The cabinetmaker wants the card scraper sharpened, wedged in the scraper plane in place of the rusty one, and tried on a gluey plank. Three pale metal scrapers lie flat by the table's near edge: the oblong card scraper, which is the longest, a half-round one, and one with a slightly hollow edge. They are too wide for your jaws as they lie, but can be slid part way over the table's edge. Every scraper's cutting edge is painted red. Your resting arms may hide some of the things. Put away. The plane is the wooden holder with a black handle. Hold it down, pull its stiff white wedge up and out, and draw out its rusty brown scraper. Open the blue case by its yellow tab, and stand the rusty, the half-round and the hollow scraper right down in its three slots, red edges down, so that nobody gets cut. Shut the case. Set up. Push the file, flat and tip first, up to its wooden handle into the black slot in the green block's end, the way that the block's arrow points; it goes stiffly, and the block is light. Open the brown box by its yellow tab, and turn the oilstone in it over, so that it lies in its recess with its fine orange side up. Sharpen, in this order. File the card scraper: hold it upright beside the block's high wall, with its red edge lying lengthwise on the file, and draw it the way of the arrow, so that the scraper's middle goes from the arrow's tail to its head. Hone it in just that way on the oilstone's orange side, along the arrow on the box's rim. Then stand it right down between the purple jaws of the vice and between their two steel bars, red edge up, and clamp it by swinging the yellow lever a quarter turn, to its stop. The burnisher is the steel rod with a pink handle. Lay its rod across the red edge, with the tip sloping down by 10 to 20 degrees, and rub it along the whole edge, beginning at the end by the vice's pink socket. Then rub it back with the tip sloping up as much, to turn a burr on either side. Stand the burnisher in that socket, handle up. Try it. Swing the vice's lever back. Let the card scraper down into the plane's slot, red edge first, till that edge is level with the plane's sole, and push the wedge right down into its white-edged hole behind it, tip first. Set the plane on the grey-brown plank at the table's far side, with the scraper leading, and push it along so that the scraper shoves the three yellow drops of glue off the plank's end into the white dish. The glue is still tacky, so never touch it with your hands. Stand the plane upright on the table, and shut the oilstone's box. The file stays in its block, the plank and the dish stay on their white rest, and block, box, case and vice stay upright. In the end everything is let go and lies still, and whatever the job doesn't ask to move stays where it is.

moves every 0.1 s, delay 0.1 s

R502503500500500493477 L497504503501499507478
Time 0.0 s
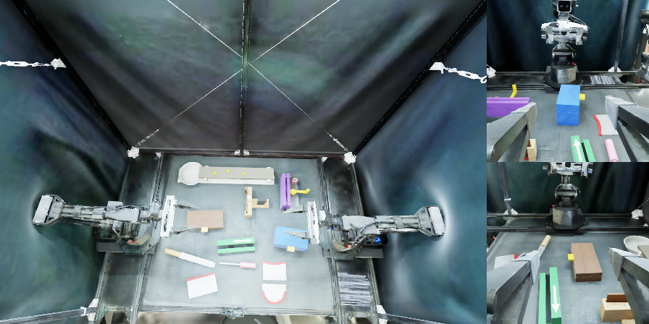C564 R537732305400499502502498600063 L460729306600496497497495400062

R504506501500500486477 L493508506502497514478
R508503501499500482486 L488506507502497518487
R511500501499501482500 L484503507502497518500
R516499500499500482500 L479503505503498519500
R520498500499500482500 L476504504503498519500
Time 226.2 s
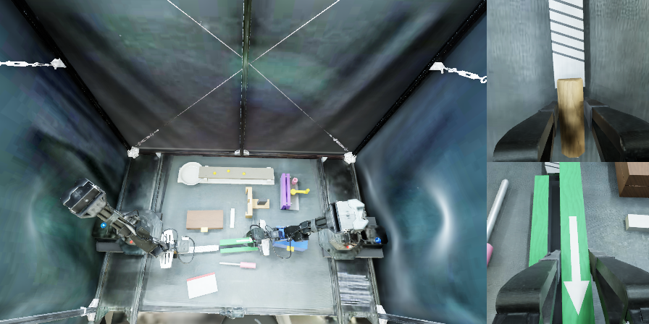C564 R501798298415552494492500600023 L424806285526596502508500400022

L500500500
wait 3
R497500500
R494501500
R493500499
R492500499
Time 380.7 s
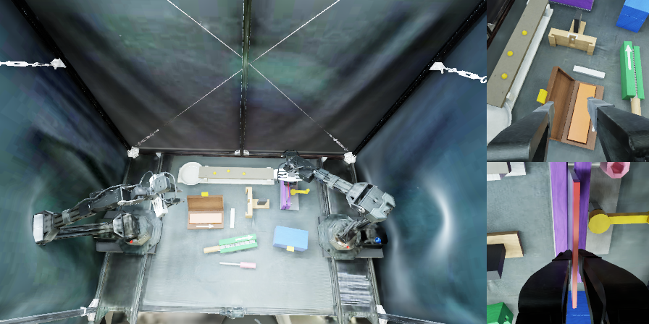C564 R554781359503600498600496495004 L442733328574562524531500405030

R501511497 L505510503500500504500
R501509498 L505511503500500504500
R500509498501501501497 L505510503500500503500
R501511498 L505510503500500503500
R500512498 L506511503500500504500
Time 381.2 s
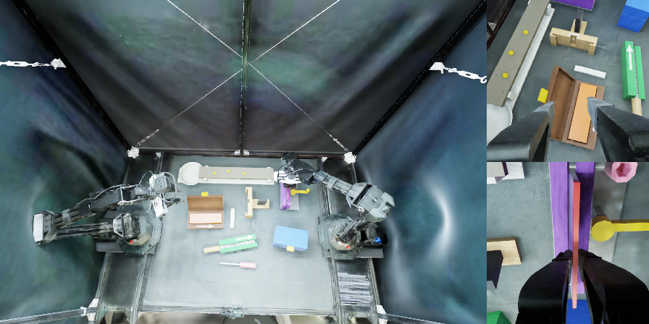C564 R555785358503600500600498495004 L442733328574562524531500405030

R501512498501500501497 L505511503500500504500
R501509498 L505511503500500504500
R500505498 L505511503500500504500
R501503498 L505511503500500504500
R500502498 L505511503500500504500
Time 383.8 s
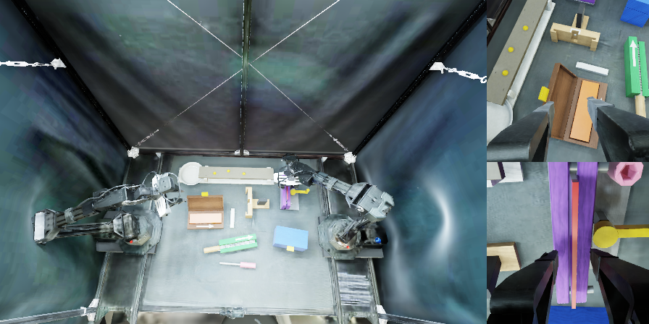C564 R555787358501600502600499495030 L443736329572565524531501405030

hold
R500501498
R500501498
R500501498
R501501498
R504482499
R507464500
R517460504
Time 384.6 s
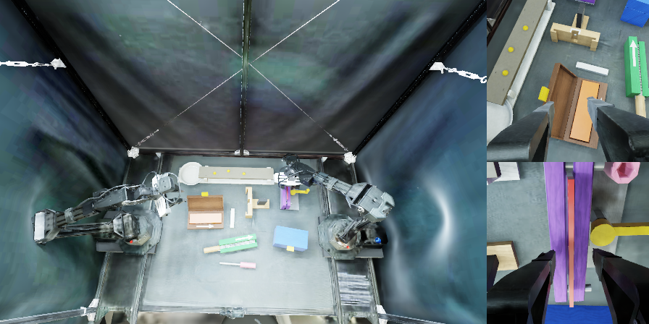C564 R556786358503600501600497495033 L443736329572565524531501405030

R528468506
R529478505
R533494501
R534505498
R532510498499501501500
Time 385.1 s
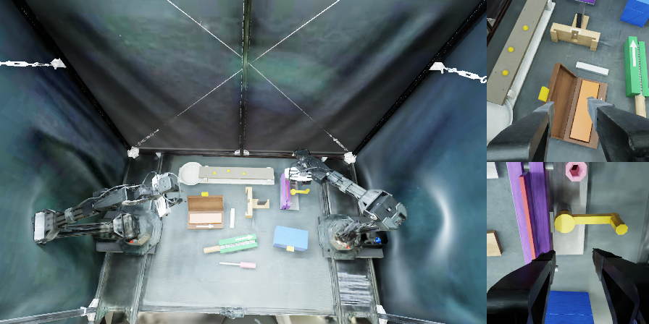C564 R567776359502600502600498495033 L443736329572565524531501405030

R520506499
R515507498
R512509496
R512510496
R511508498
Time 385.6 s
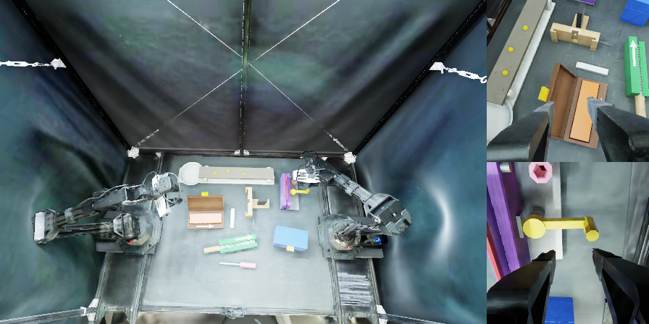C564 R576780358501600501600499495033 L443736329572565524531501405030

R509507498
R508505498
R507505498
R507505498
R507506498
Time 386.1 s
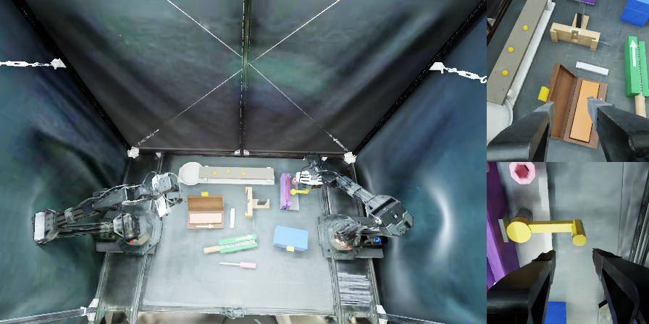C564 R579783357501600501600499495033 L443736329572565524531501405030

R505504498
R503502499
hold
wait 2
R501507499
R500511500500501501500
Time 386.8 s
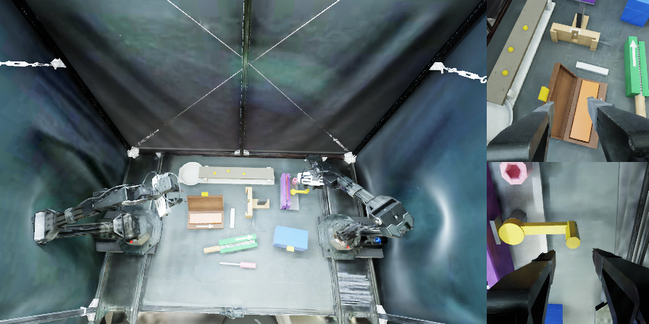C564 R581785357501600501600499495033 L443736329572565524531501405030

R500514499
R500510499
R500510499
R500510499
R500511499
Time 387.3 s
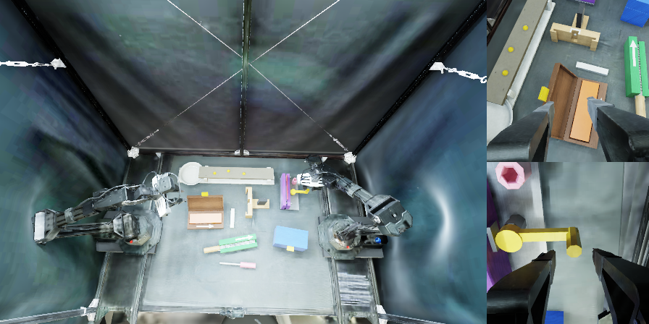C564 R581788357500600502600500494033 L443736329572565524531501405030

R500511499
R500511499
R501508499
R500505498
R500503499
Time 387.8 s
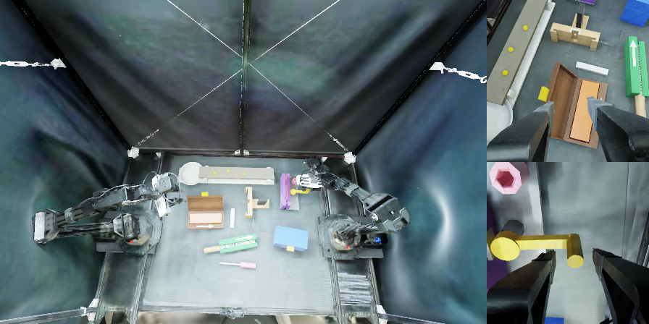C564 R581792357500600502600500494033 L443736329572565524531501405030

R501503498
R500502498
R500502498
R500502499
R500502499
R500502499
R500502499
R500502499
R500502499
R500502499
R500502499
R500502499499501500467
R500502499499501500467
R500501499500500500480
R500501499500500500487
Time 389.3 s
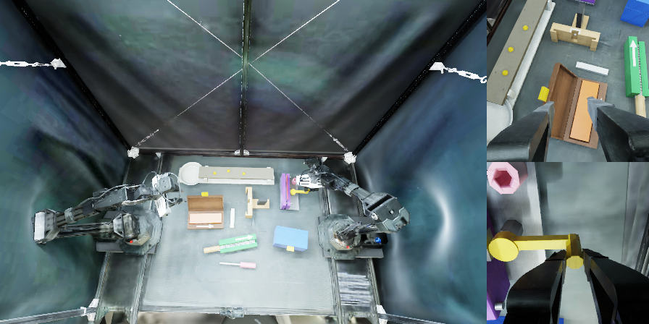C564 R581792357500600501600500494014 L443736329572565524531501405030

R500501499500500500487
R500501499500500500487
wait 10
R500501495500508500490
R499501491500516500490
R498501488499521500490
R497500486499521500490
R496501485499520500490
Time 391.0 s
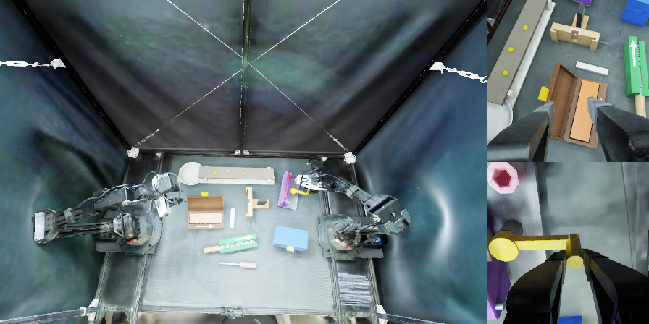C564 R581792354500600502596500474014 L443736329572565524531501405030

R495501484499519500490
R494500485499519500490
R493500485499520500490
R493501485499520500490
R492501486499520500490
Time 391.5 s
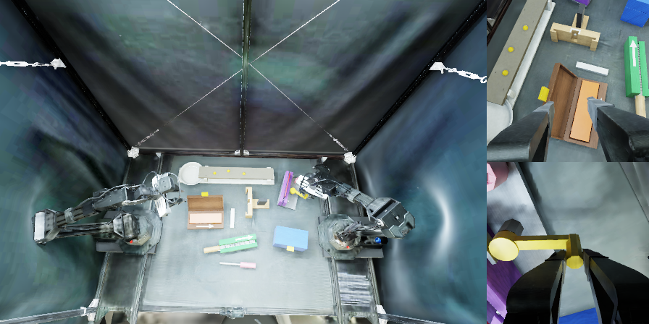C564 R578792349501600502582501443014 L443736329572565524531501405030

R491500487499519500490
R491500487499520500490
R491501488499520500490
R490501488499520500490
R489500489499520499490
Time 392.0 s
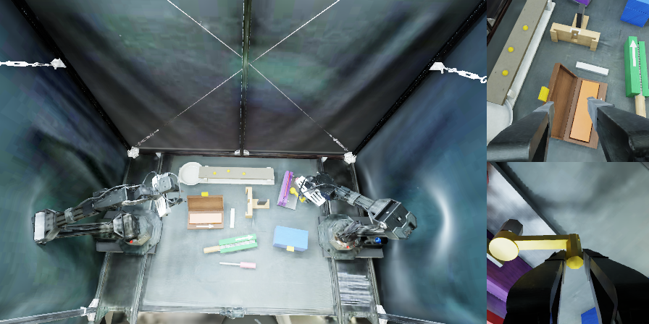C564 R574792345501600502559501419014 L443736329572565524531501405030

R489500490499520499490
R488501491499520499490
R487501492499520500490
R487500493499520500490
R487500494499520499490
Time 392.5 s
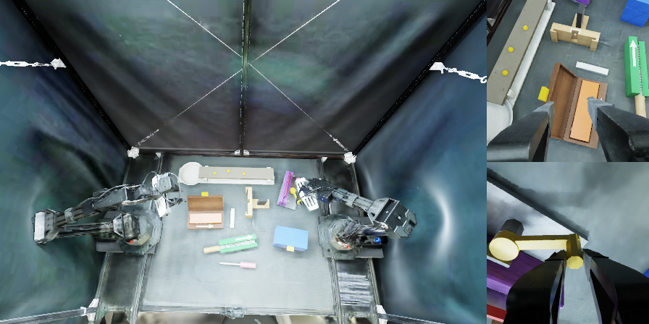C564 R569792342500600502528502404014 L443736329572565524531501405030

R487500494499518499490
R488501495499516499490
R490501496498513499490
R491501497498512499490
R490500497499513499490
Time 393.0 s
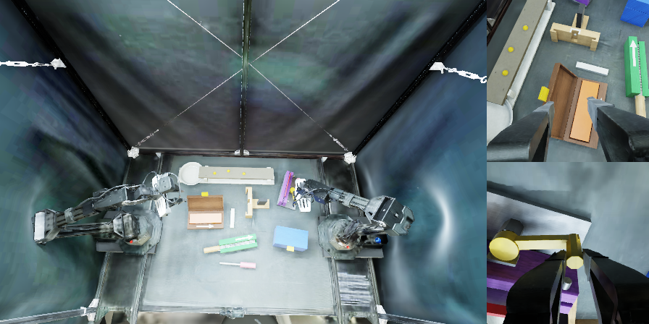C564 R565792341501600501501501400014 L443736329572565524531501405030

R490500497499513500490
R493500497499508500490
R496500497499503499490
R497500497
R498501497
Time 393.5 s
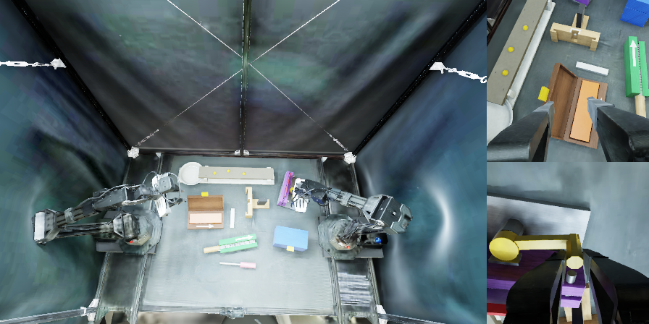C564 R562792341501600501488501401014 L443736329572565524531501405030

R498500497
R498500497
R498500497
R498500497
R498500497
R498500497
R498500497
R498500497
R499501497
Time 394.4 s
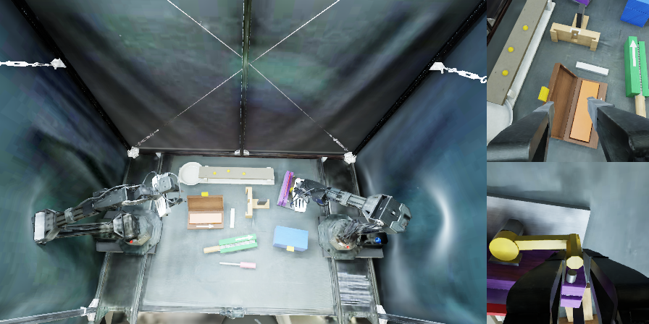C564 R562792341501600501487501401014 L443736329572565524531501405030

R499500497
R498500497
R495500498499504500490
R493501498499509500490
R491500500500512501490
R493500499500508501490
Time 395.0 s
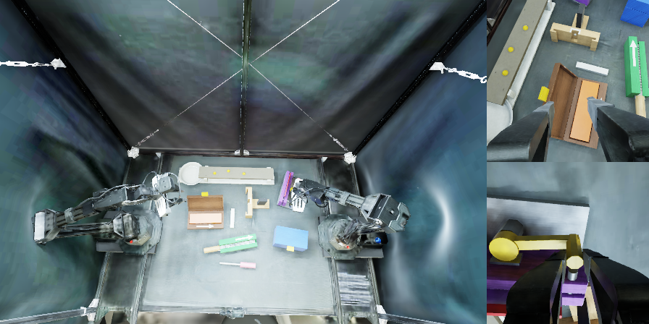C564 R561792341502600500480501402014 L443736329572565524531501405030

R496500499500504501490
R497500499
R497501498
R498501498
R498500498
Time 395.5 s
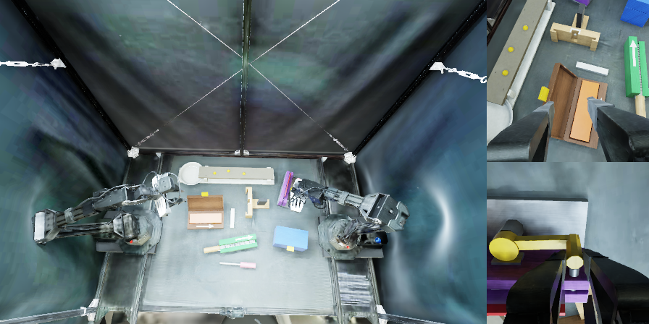C564 R560792341502600501474501403014 L443736329572565524531501405030

R498500498
R498500498
R498500498
R498500498
R498500498
R498500498
R498500498
R498501498
R495501499499505500490
R492501500499510500490
R492500500499511501490
R495500500500506501490
R497500501500503501490
R498500501
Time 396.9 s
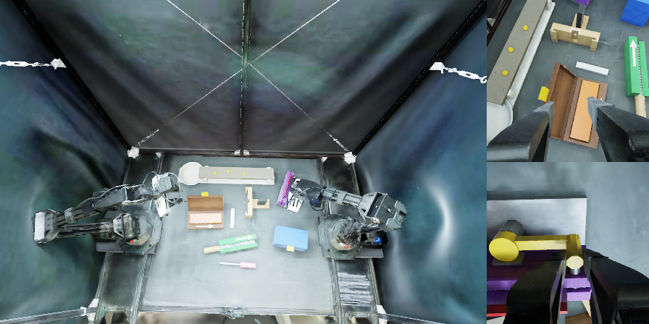C564 R558792341502600500465500406014 L443736329572565524531501405030

R498500501
R498500501
R498500501
R498500501
R498500501
R498500501
R498500501
R498500501
R498500501
R498500502
R498500501500501501529
R498500501500501501529
R498499502500501501523
R500499505501501500505
R501498506
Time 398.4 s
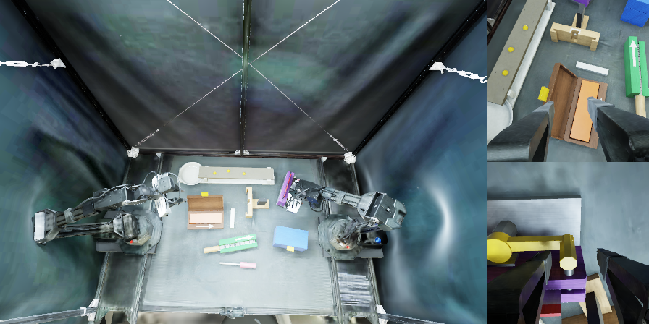C564 R557793340502600498465499406041 L443736329572565524531501405030

R500498506
R500497507
R500497507
R500497507
R502473506
R502448506
R500446505502494501500
R497457505503488501500
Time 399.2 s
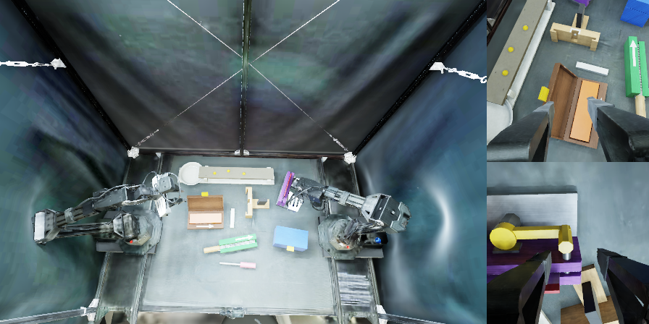C564 R557784339503600498466499406041 L443736329572565524531501405030

R495475504503482501500
R493485503504479502500
R492491504504478502500
R492493504504478502500
R492494504504478501500
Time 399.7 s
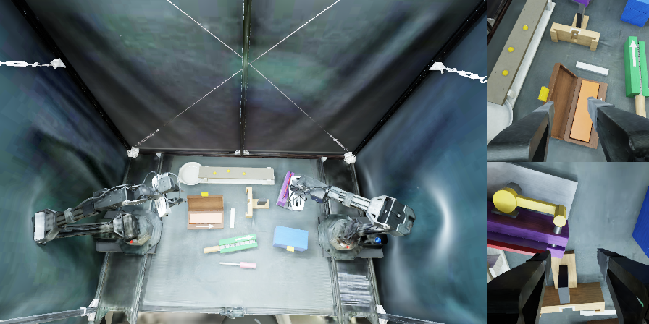C564 R555776338503600500496500400041 L443736329572565524531501405030

R492496504504478501500
R491496504504478501500
R491497504504478501500
R491497504504478501500
R491497504504478501500
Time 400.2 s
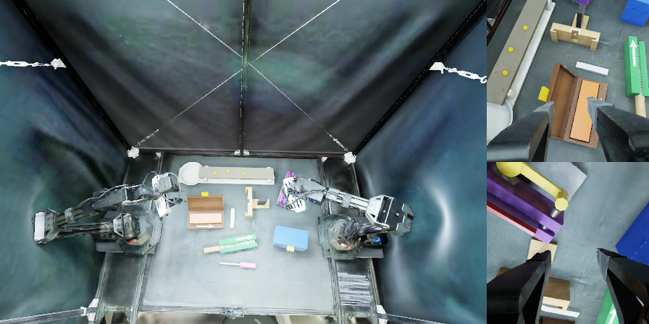C564 R552776336502600504531503405041 L443736329572565524531501405030

R491496504504478501500
R491496504504478501500
R491496504505477501500
R491497504505478501500
R490496503505478501500
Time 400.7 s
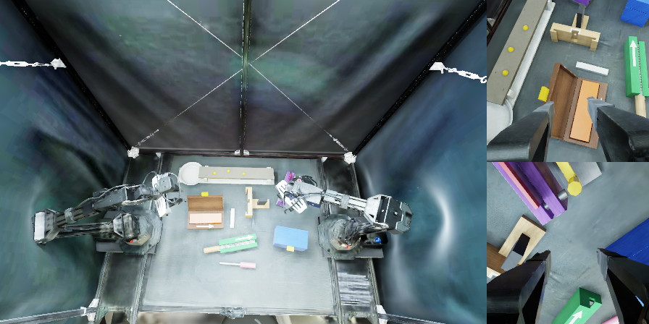C564 R549777335500600507563506423041 L443736329572565524531501405030

R490496503504478501500
R490496503504477501500
R491496504504478501500
R490495504505478501500
R490495504505478501500
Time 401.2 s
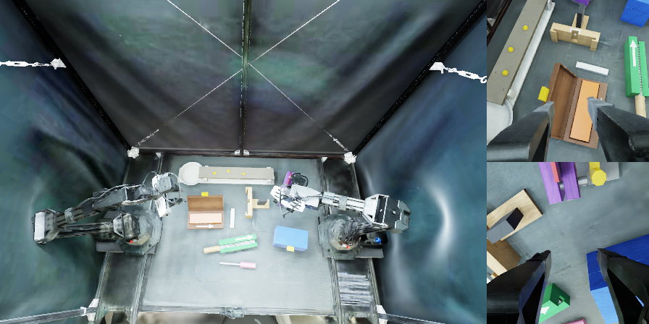C564 R546777333498599510586507450041 L443736329572565524531501405030

R490495503505478501500
R490496503505478501500
R490496503505478501500
R490495503505477501500
R489495503505478501500
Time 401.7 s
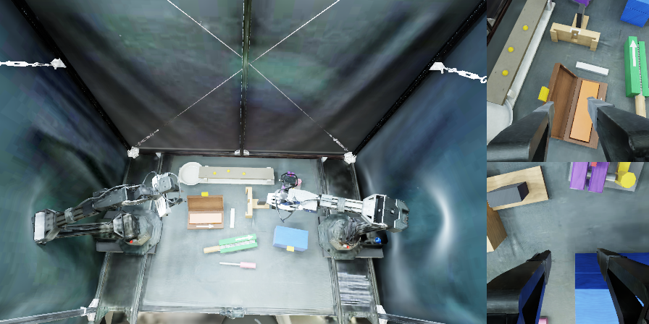C564 R542777331495599512599507484041 L443736329572565524531501405030

R489495503505478501500
R489495503505478501500
R489495503505478501500
R488494503505478501500
R489495502505478501500
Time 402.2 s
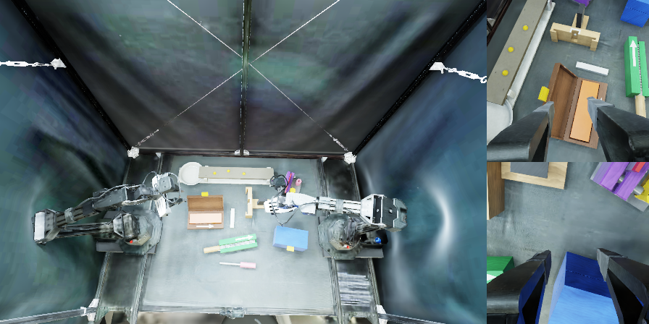C564 R539778329492599514598505521041 L443736329572565524531501405030

R488494502505478501500
R489494502506478501500
R488494502506478501500
R488494501506477501500
R488494502505478501500
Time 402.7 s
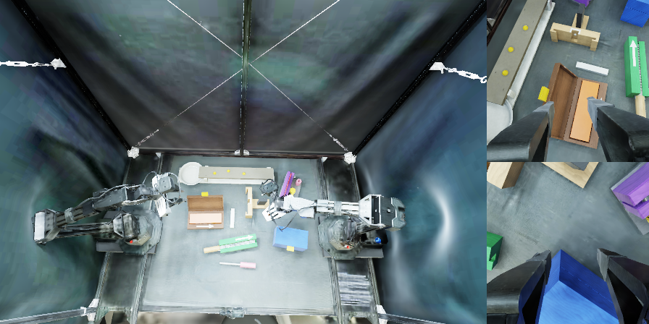C564 R536778326489598516584501554041 L443736329572565524531501405030

R487494502505478501500
R487494501506478501500
R487493501506478501500
R487493501506478501500
R487493501506478501500
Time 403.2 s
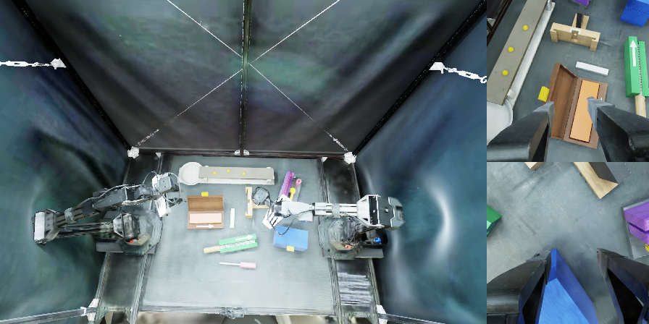C564 R532778323486598517559495580041 L443736329572565524531501405030

R486493501506478502500
R486493500505478502500
R487493499506479501500
R487493499506479501500
R486493499506478501500
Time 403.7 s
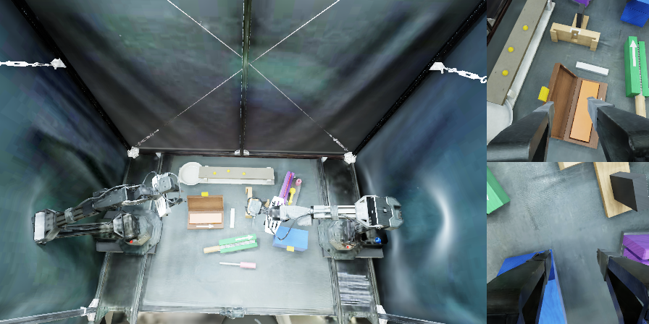C564 R529778320483597517527488595041 L443736329572565524531501405030

R486493499506478502500
R486493499506479502500
R486493498506479501500
R487493499506480501500
R488492499505482502500
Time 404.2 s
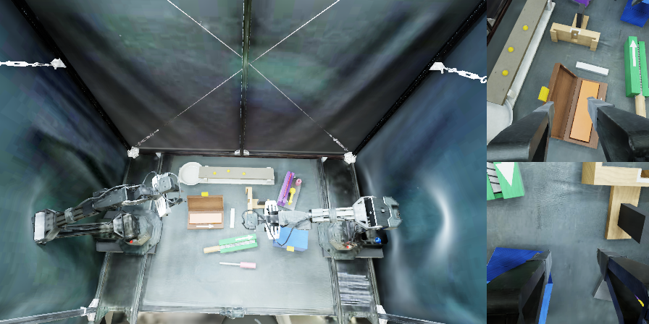C564 R525778317479596517492481598041 L443736329572565524531501405030

R489492501504486502500
R489492501504487502500
R489492500504486502500
R489493500505486502500
R490492503503491503500
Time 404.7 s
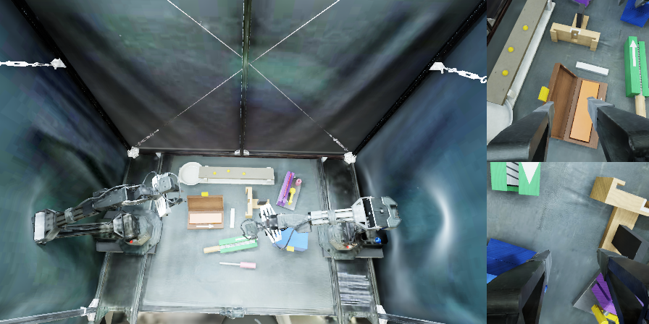C564 R523778314477596517468476592041 L443736329572565524531501405030

R492492505502497503500
R493492506501500504500
R494492507501501504500
R494492506501501503500
R495493506501501503500
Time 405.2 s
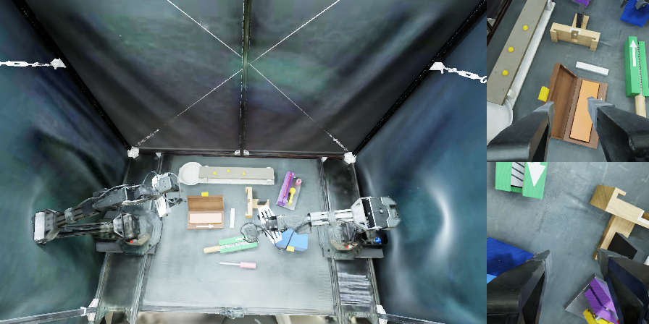C564 R522778313476595517462474589041 L443736329572565524531501405030

R495493506500501503500
R495493507500501503500
R495493507501501503500
R495493507501501503500
R495492507501501503500
R495493507500501503500
R495492507500501503500
R492493503503493503500
R489493501505485502500
R487493497506480501500
R487492495506479501500
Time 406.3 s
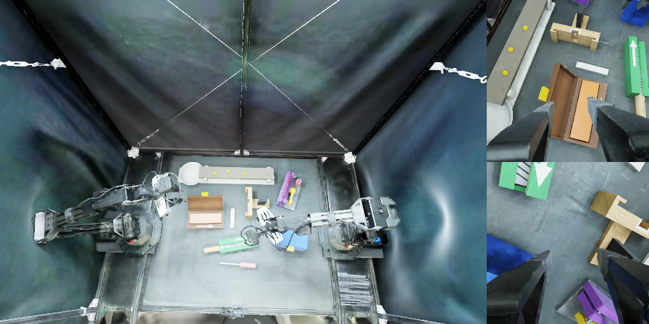C564 R521778312475595517452472583041 L443736329572565524531501405030

R486491495506479502500
R486491495507479502500
R486492495507479502500
R486491494507479502500
R487492494507479502500
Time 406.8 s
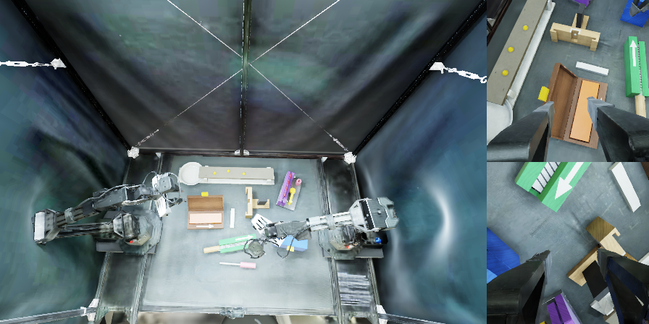C564 R517778307472595516426468559041 L443736329572565524531501405030

R486491494507479502500
R486491494507479502500
R487491494507479502500
R487492493507479501500
R487492492507479502500
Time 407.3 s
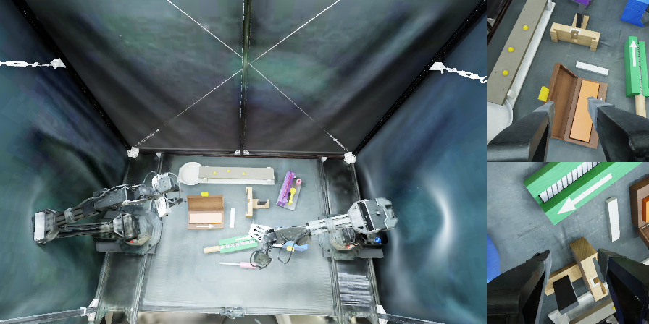C564 R514778301468594515410465526041 L443736329572565524531501405030

R487491492507479502500
R487491492507479502500
R487491492507479502500
R488491492507479502500
R488491490507479502500
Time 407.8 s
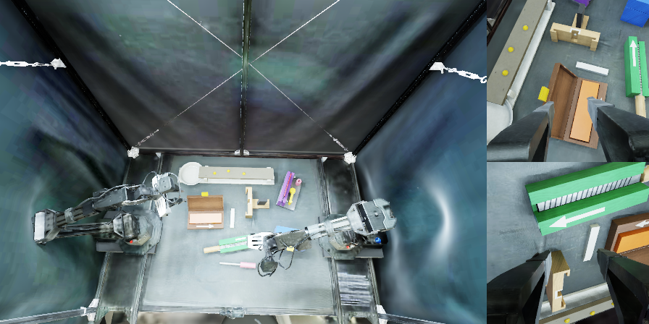C564 R511777295465593514406467489041 L443736329572565524531501405030

R488491490508479502500
R488491490508479503500
R488490490508479503500
R489490490508479503500
R489491491508480502500
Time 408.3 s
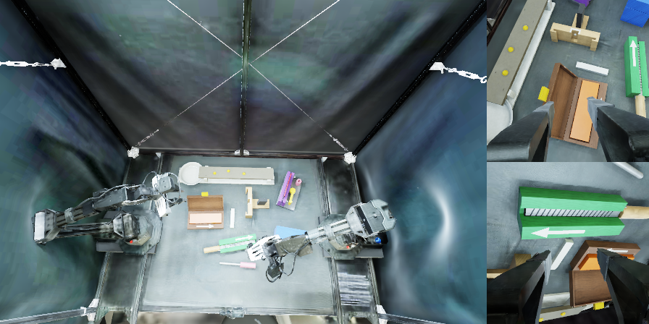C564 R509777289462592512416471454041 L443736329572565524531501405030

R489491490508480502500
R489491489508480503500
R490491489508479503500
R490491489508479503500
R490491489508479503500
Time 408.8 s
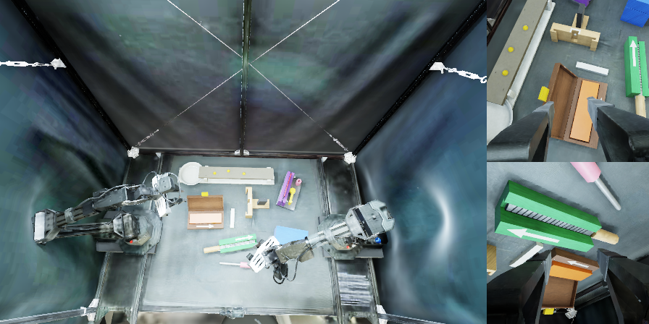C564 R508777282459591510436480426041 L443736329572565524531501405030

R490491488508479503500
R491491488508480503500
R491491488509480504500
R491494488509480504500
R491497488509479504500
